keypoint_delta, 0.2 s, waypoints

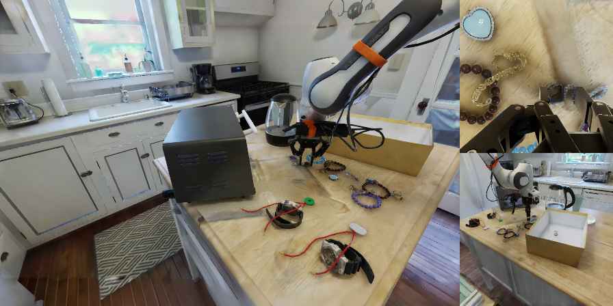R 264 366 593, 0 100 0, -97 0 23, 34. Camera 382, -3 47 88, 100 6 0

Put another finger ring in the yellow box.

R502498498467500508534500492
